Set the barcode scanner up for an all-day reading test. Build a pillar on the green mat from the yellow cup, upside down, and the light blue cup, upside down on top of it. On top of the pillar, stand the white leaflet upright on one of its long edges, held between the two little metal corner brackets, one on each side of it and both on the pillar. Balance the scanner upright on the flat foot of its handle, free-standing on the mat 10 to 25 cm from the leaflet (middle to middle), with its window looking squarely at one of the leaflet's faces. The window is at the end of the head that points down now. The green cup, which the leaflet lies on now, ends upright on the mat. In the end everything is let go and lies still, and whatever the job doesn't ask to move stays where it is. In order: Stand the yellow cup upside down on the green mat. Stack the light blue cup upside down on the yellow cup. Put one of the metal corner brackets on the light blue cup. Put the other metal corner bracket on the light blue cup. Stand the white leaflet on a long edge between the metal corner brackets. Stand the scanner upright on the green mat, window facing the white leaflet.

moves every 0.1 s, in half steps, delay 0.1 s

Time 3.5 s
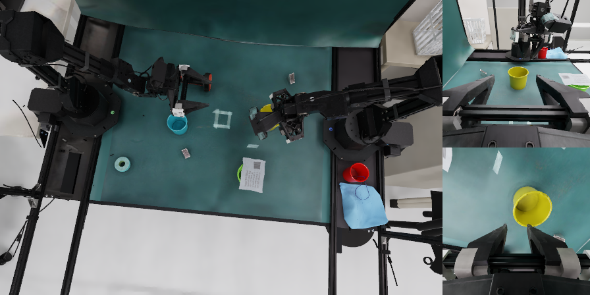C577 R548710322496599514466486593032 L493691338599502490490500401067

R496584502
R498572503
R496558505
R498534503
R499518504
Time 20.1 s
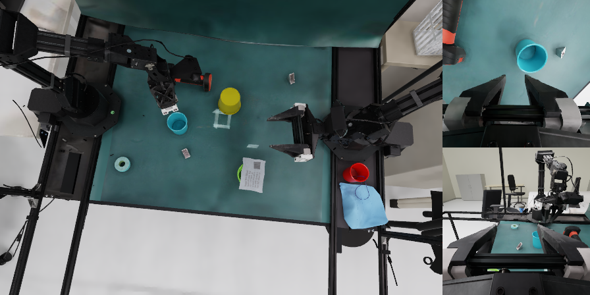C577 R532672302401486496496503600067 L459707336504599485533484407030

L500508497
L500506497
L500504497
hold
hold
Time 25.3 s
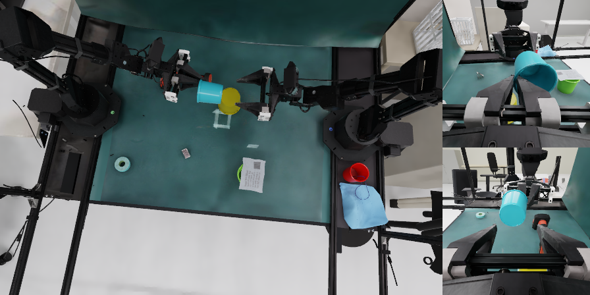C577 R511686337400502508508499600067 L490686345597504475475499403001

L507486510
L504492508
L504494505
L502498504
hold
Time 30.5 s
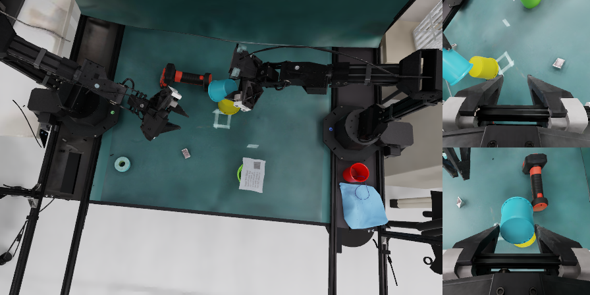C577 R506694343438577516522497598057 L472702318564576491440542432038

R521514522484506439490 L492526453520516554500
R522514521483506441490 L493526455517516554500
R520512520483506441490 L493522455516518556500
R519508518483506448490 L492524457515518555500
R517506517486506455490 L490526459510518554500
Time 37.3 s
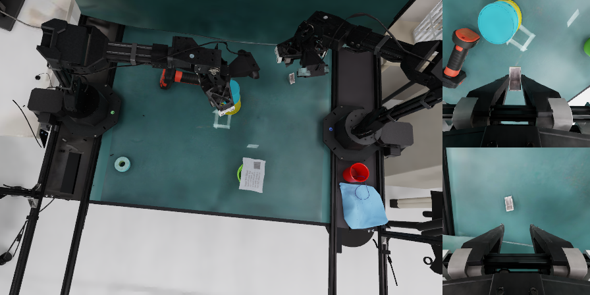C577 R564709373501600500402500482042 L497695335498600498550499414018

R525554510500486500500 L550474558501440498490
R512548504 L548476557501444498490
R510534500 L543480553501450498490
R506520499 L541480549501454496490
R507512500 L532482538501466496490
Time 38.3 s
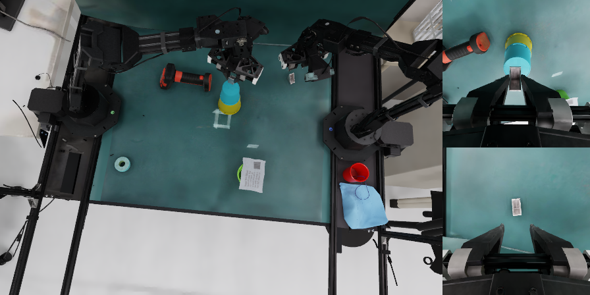C577 R567718375499600501404500473042 L509693351497600497589501455018

L505482504
L505484504
L503486502
L502490504
L500492503
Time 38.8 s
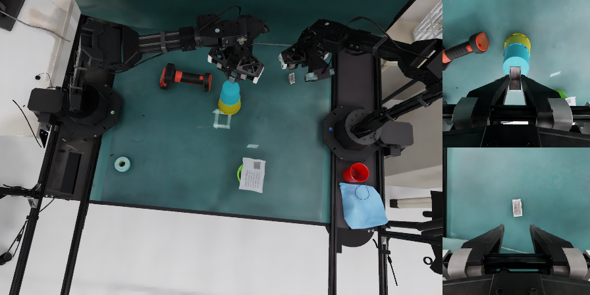C577 R568718375500600500404500473042 L510692351498600497590500456018

L499494502
L500496500
L500496500
L500496500
hold
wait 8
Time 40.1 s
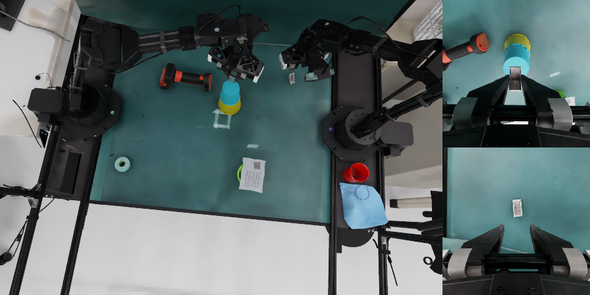C577 R568718374500600500404500473042 L510691352499600497590500456018

hold
L504512505
L507526507503498500490
R500516497500494500500 L505538506
R499532494500486500500 L503544507
R500550493501484498500 L498542503
R500560493500484497500 L497540500
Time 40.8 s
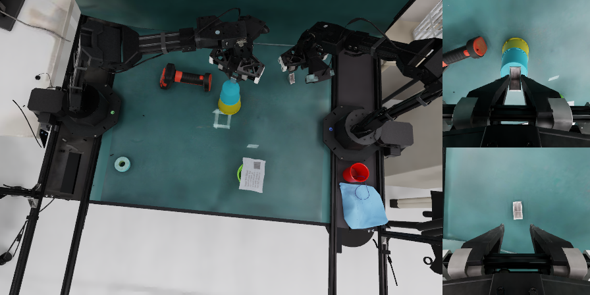C577 R568721374500600500405500470042 L511694352501600498590499456018

R497558493498488499500 L497530500
R496554495500494500500 L497520500
R498542496 L494516501
R498534496 L496514499
R498520496500498500460 L497514500
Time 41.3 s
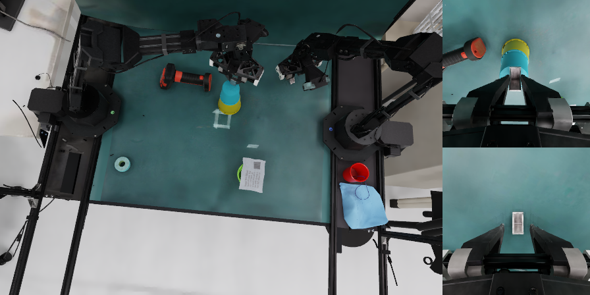C577 R568733374500600500407500464042 L511698352500600498590499457018

R498510496500498500460 L497512500
R499502494500498500474 L497512500
R499502494498498499484 L497510500
R498500496500498500484 L500508500
R498500496500498500484 L500506500
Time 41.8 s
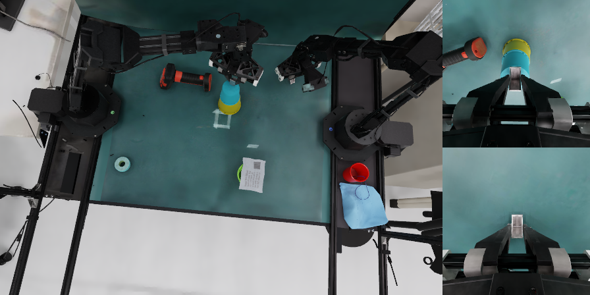C577 R568735374500600500407500464017 L511698352500600498590500457018

R498500496 L500506500499500502525
R498500496 L500506500500500500525
L502504501500500500519
hold
hold
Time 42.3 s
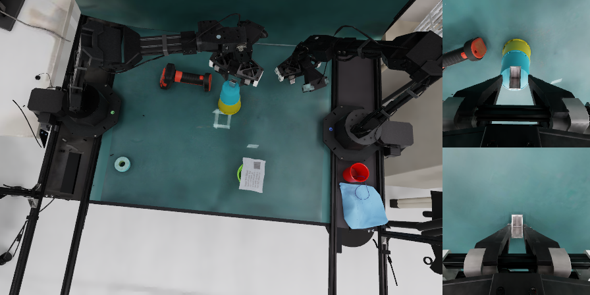C577 R568735374500600500407500463017 L511699352499600498590500457040

hold
hold
R500478500
R500458500
R489422492502504501490 L500478500
R474396488503508502490 L500454500
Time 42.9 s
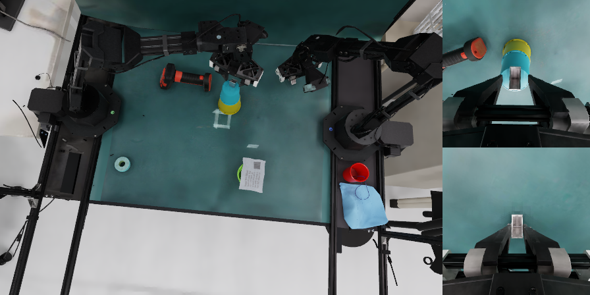C577 R568731372501600499407501462017 L511699352499600498590500457040

R449390468505512506490 L500418500
R432398451507516507490 L499394502
R419404442507518510490 L472386515500496497460
R415406436506520509490 L449390527502492494460
R416404439505522511490 L426386541503488490473
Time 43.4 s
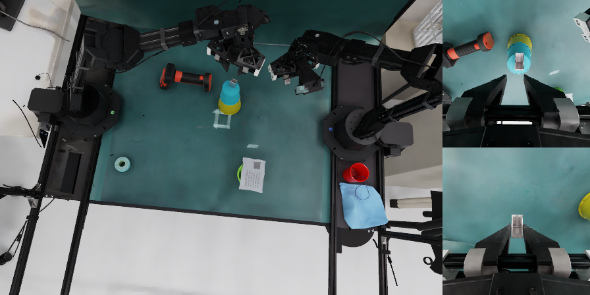C577 R555711361499600502404499472017 L508683354498600498591501458017

R416404439503524512490 L413378546504486484493
R409408442502528511490 L408388545503484482500
R405410444499532509490 L408394545504484481500
R395424451496540505490 L410400543505482479500
R387436458494548501490 L412402540505482479500
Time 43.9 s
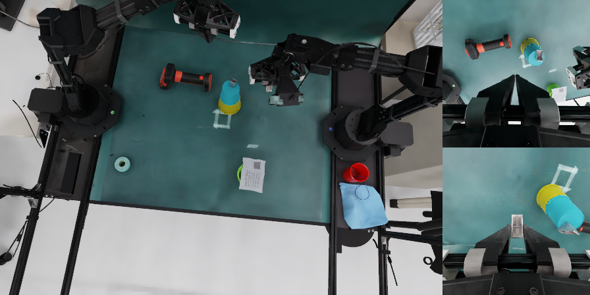C577 R536693346494600504400494493017 L491659364510600501594491468000

R384458476494552498490 L421414534507484480500
R385474491494554495490 L432428530506486482500
R403492511496550495490 L450450521505490486500
R419502523498542496490 L465466514504492491500
R441504524498532499490 L482484504
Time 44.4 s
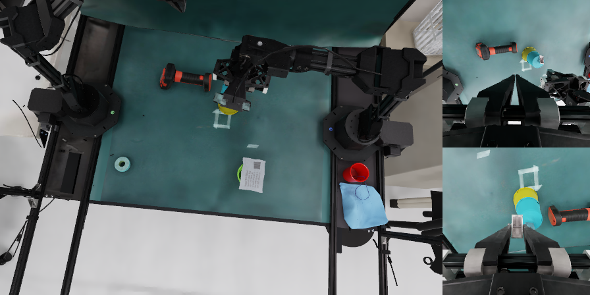C577 R513689340500600501405500530017 L477643372523597507595479479000

R455500522499524502490 L492494501
R473494520500516503490
R487488518500510503490
R493482517501506506490
R494482515501506506490
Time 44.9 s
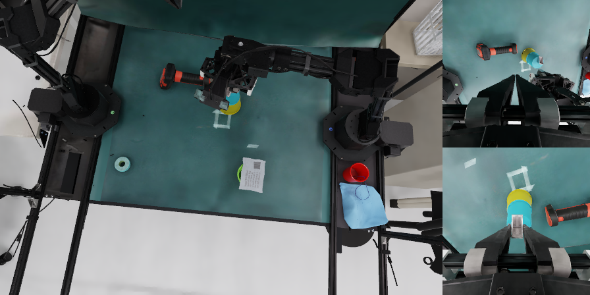C577 R507692342503600500409503541017 L475641372524597508595478480000

R496484516501506506490
R496484516501506506490
R498486513501504506490
R499490512
R500490507
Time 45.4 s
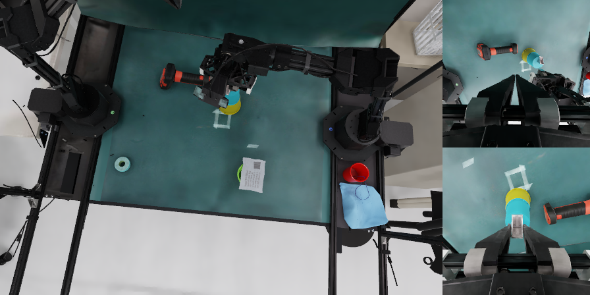C577 R507691343502600500409502542017 L475641372524597508595478480000

R499490502
R498492499
R500496497
R501496498
R501496498
hold
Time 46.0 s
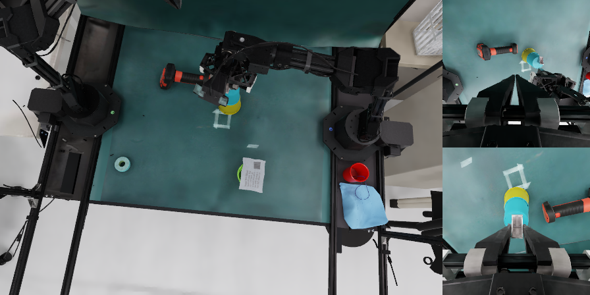C577 R506691343501600501410501543017 L475641372524597508595478480000

hold
hold
R503518500
R503532500
R504542501500500497490
R506542502
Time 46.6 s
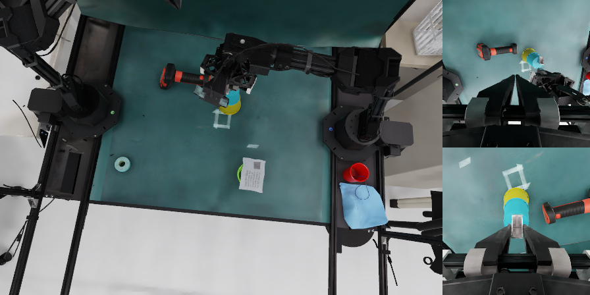C577 R506692343500600501410500543017 L475641372524597508595478480000

R506538502
R505534504
R503524502
R503514502
R505510504
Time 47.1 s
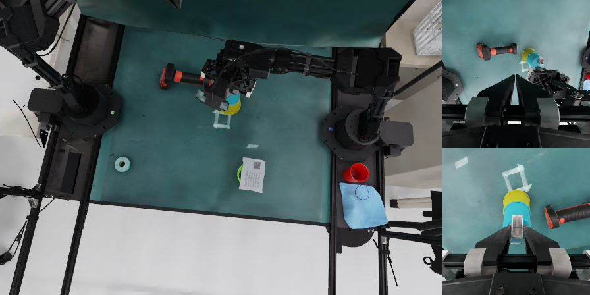C577 R507698343500600501410500543017 L475641372524597508595478480000

R503510502
R503510502
R502508504
R503508502
R503506502
R503506502500500497526
R502504501500500497526
R500504500500498497520
R497504500
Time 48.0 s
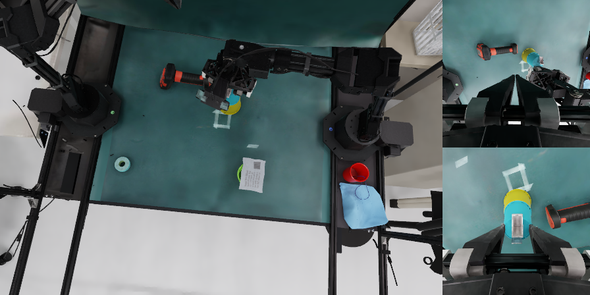C577 R507699344501600501410501543040 L475641372524597508595478480000

hold
hold
hold
R497476500
R498452499
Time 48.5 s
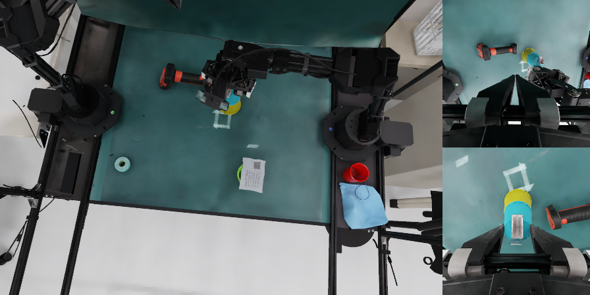C577 R507699344502600501409502542041 L475641372524597508595478480000

R496422499500500503500
R494400498502500504500
R465410494512496518494
R438430487518490530494
R406450477524486542500
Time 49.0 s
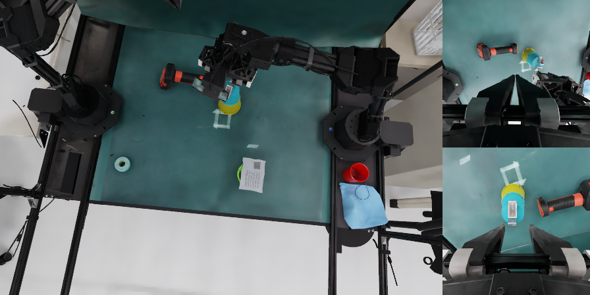C577 R504683345496600504409495542038 L475641372524597508595478480000

R389458469528482550500
R379460467529482553500
R375458469529482553500
R373456470529482553500
R372456469529480555500
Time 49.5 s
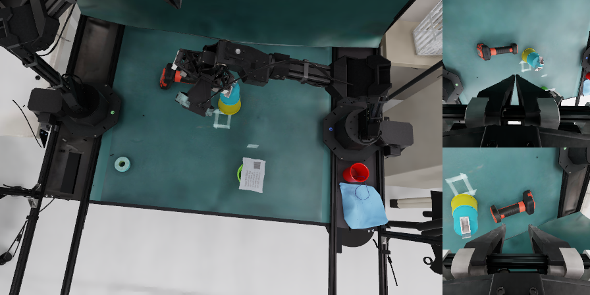C577 R479674340460589522414455524036 L475641372524597508595478480000

R380458465527478554500
R388462461529476553500
R410474455532472548500
R430484447534468545500
R474516437531460535500
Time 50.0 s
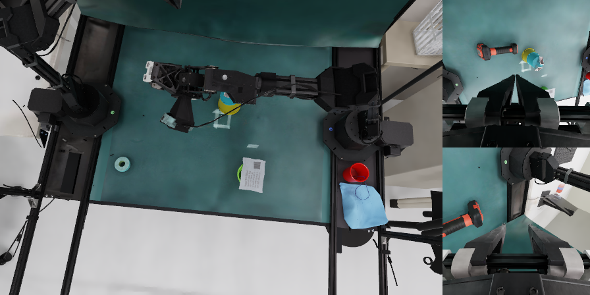C577 R455668334426561529435424495036 L475641372524597508595478480000

R510528431531454529500
R551528433524454522500
R574532435518458516500
R589538441513462509500 L505516486504498505500
R593542443508462506500 L512532474507494510500
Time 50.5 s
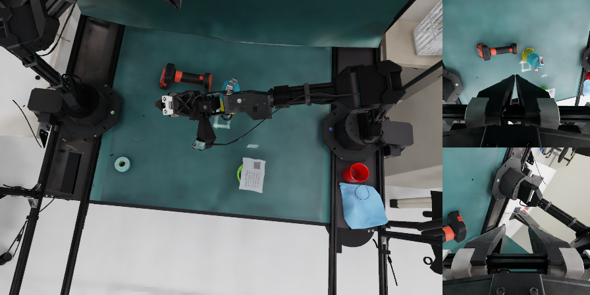C577 R460680323412546513453420462036 L475641373523597508596478480000

R600546444505462504500 L519558450517492517500
R603552446502462504500 L526576433526492522500
R612556447498462503500 L532590422536494521500
R618558452493460503500 L535596421545494520500
R626558458490460503500 L536604422551498515500
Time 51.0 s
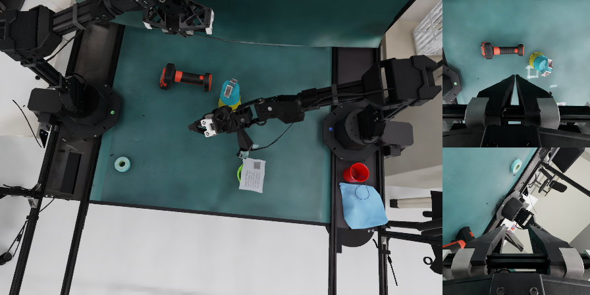C577 R482693311411544489468422447036 L479655360510596526599493486000

R631554461486460502500 L536604422555502513500
R636550465483464500500 L537602425558508505500
R641548466477466498500 L538600426560514502500
R644544471471472496500 L537594428560520496500
R646540475467474494500 L535590431559522490500
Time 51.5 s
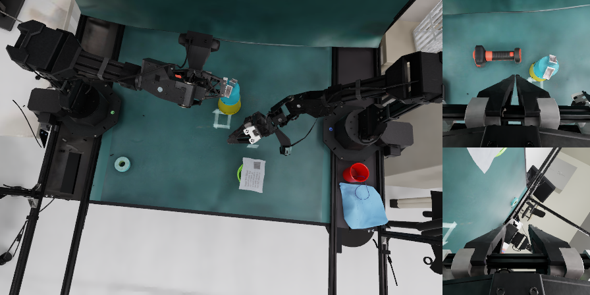C577 R510704304418540460484416448036 L487677342509578562598503482000

R648534479463482493500 L535586431555526485500
R650530483458486490500 L535584431552530486500
R635524484457494488500 L532574439545530486500
R619520485455500487500 L527566448538528485500
R573522474463502486500 L529544484525522489500
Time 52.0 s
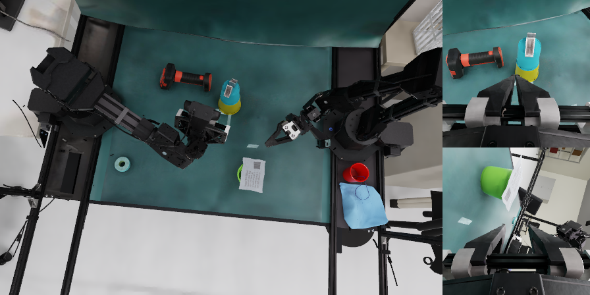C577 R539709301424530442486406469036 L494696327530550582594501465000

R535524466472502487500 L532530511517516493500
R505526462483502490500 L528516530511508495500
R494524461489500492500 L521508540508502499500
R497518473493500493500 L511502530
R503514485495500494500 L506502516
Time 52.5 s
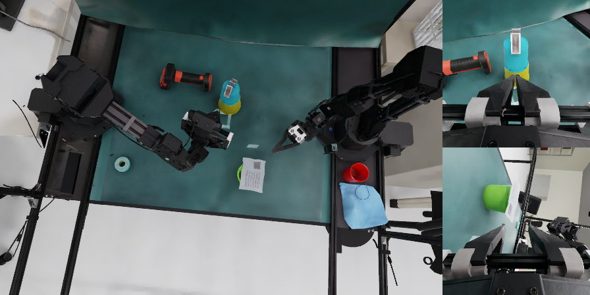C577 R542712296424525440482403482036 L499701329540541582590500456000

R505510494495500494500 L501500506
R506508495495500494500 L499500504
R509508494496500495500 L499502504
R509508494494500495500
R509508494494500495500
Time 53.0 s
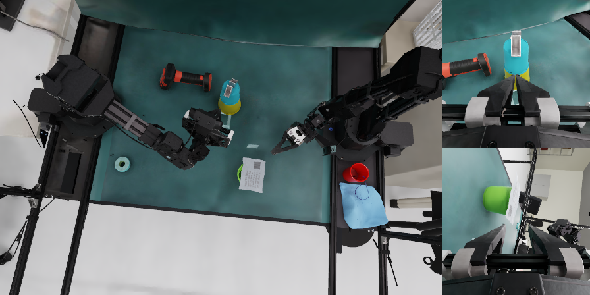C577 R542712295424525440482403483036 L500701330540540582590500456000

R507506493
R506504495
R505502496
hold
hold
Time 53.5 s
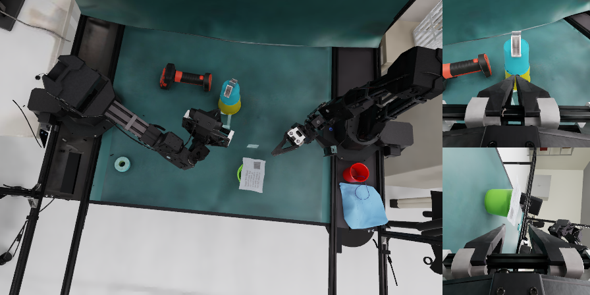C577 R542713295424525439481403485036 L500701330540539583590501456000

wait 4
R488516496503498500500
R475534490502494501500
R461530479503494502500
R450520474502496504500
R455510470502496504500
R460502474
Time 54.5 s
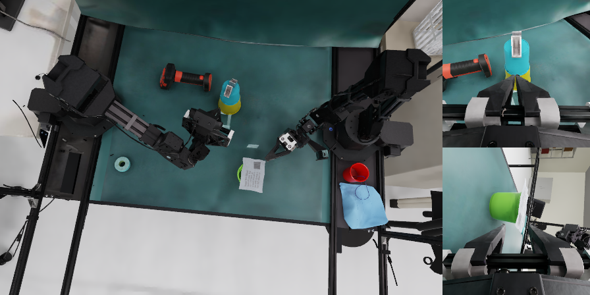C577 R537719291426526437479403484036 L500701330540539583590501456000

R473496486
R484496496
R489496502
R492496501
R492496501
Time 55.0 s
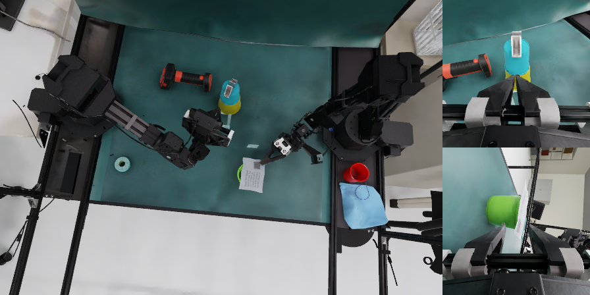C577 R534720288427526437480403484036 L500701330540539583590501456000

R492494501
R493492500500500503464
R497492500502500501464
R497490500502500501479
R497486500
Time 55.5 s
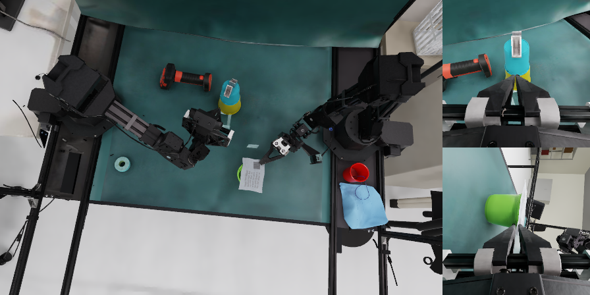C577 R533719288427525437481403484002 L500701330540539583590501456000

R500490500
R500492500
R502494501
hold
R502476501
